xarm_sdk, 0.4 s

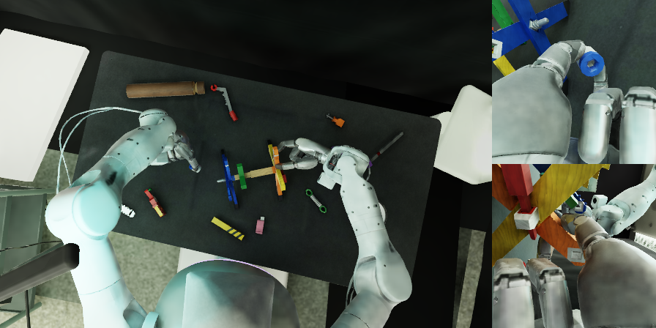R 452 -71 112, -54 82 -22, -68 -27 68, 23, tips -48 -80 197, -46 -112 198, -27 -79 96, -7 -82 91, 12 -87 82. L 395 178 82, -73 -50 -46, 27 41 -87, 20, tips -49 80 193, -49 112 194, -26 78 96, -7 82 92, 11 86 82. Camera 381 10 1287, 4 1 -100, 16 -99 0
right.set_servo_cartesian([451.5, -71.3, 111.8, 107.8, 44.6, -134.0])
right.set_gripper_position(210)
right.move_thumb(-48.2, -80.0, 197.4)
right.move_index(-45.6, -111.7, 197.9)
right.move_middle(-27.1, -78.7, 95.9)
right.move_ring(-6.7, -81.7, 91.3)
right.move_little(12.3, -87.0, 82.0)
left.set_servo_cartesian([394.7, 178.1, 81.9, -118.1, -9.1, 129.5])
left.set_gripper_position(181)
left.move_thumb(-48.6, 80.0, 193.0)
left.move_index(-49.4, 111.8, 194.1)
left.move_middle(-26.4, 78.4, 96.4)
left.move_ring(-7.0, 81.7, 91.7)
left.move_little(11.3, 86.2, 82.2)

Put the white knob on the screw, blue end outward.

right.set_servo_cartesian([451.6, -71.3, 111.9, 107.8, 44.7, -134.0])
right.set_gripper_position(0)
right.move_thumb(-48.2, -79.9, 197.5)
right.move_index(-45.4, -111.2, 197.8)
right.move_ring(-6.6, -81.6, 91.4)
left.set_servo_cartesian([379.6, 167.6, 85.7, -105.9, -9.9, 140.4])
left.set_gripper_position(0)
left.move_middle(-26.3, 78.3, 96.5)
left.move_ring(-7.0, 81.6, 91.8)
